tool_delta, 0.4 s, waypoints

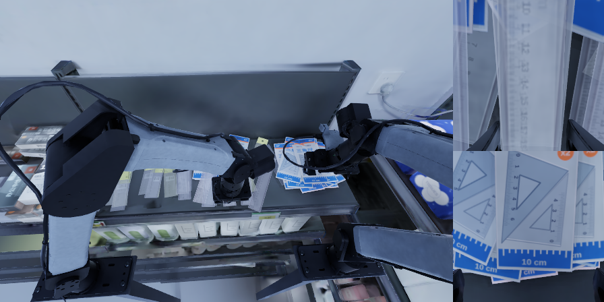R 306 491 346, -2 95 32, 100 0 6, 94. L 24 551 281, -2 98 19, 99 -1 11, 48. Camera 573, 2 77 64, 100 -3 0

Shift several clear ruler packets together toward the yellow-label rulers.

R500500500500500500501 L500495506503500499496
